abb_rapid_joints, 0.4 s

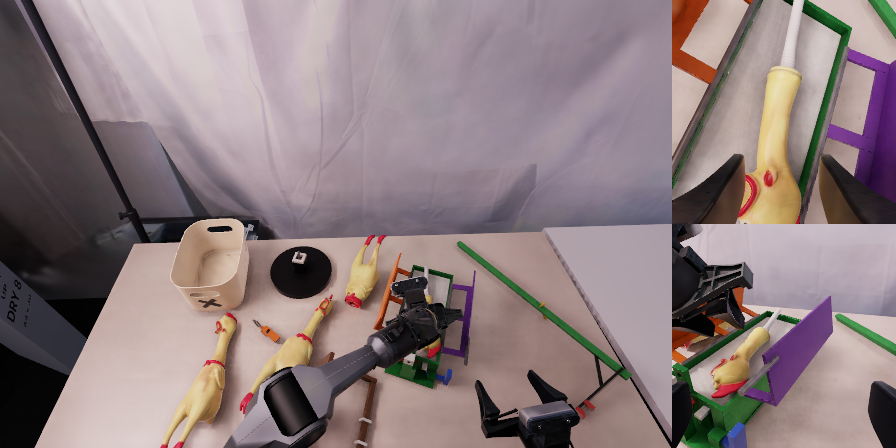R joints 3 1 0 13 18 -15, 179 -270 198, 97 12 -21, 13 -99 3, 100. L joints -60 131 -110 22 44 -73, 358 -161 145, 53 -31 -79, -4 -94 35, 45. Camera -63 51 894, 70 -1 -71, -3 -100 -2
T_ROB_R: MoveAbsJ [3.4,1.2,-0.3,12.7,17.5,-14.6], vmax, fine, tool0;
T_ROB_R: g_MoveTo 99.6;
T_ROB_L: MoveAbsJ [-59.9,130.7,-110.0,22.0,44.4,-73.2], vmax, fine, tool0;
T_ROB_L: g_MoveTo 44.6;

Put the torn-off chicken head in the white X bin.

T_ROB_L: MoveAbsJ [-58.5,135.8,-113.5,21.7,42.5,-70.1], vmax, fine, tool0;
T_ROB_L: g_MoveTo 44.3;
